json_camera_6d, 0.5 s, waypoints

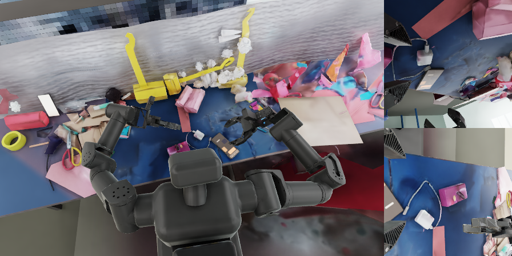R 174 35 1182, -74 41 53, -15 -87 47, 93. L -80 -4 1262, 90 23 37, 38 0 -93, 58. Camera 1206, -2 -47 -88
{"right": {"position": [0.174, 0.035, 1.182], "rotation": [-0.654, -0.272, -0.706, -0.149, -0.868, 0.473], "gripper": 0.093}, "left": {"position": [-0.080, -0.004, 1.262], "rotation": [0.217, -0.973, 0.085, 0.379, 0.004, -0.925], "gripper": 0.058}}

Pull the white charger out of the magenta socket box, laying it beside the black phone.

{"done": true}
